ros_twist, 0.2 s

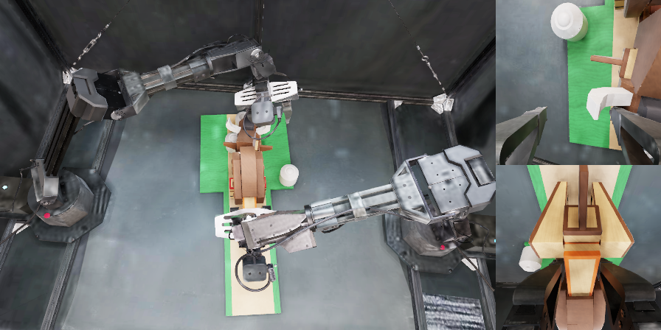R -19 -13 110, 41 4 -91, -12 99 -1, 31. L 227 -56 135, -17 -28 -95, -12 96 -26, 62. Camera -260 -17 867, 44 2 -90, 8 -100 1

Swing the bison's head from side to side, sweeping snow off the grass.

right_twist: {linear: {x: 0.000, y: 0.000, z: 0.000}, angular: {x: 0.00, y: 0.00, z: 0.00}}
right_gripper: {position: 0.000}
left_twist: {linear: {x: 0.041, y: 0.138, z: 0.006}, angular: {x: -0.01, y: 0.04, z: 0.00}}
left_gripper: {position: 0.062}
